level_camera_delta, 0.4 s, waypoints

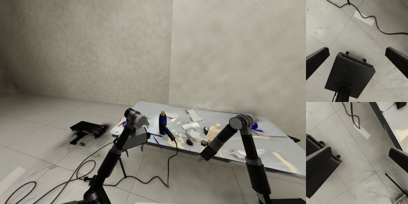R 279 550 401, -17 96 22, 78 0 63, 82. L -125 549 433, -4 100 8, 92 0 40, 82. Base. Camera 696, -1 44 90, 100 3 0

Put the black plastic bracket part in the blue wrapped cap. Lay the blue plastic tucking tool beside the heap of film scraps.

R500500500 L500500500500500500500 B519498500
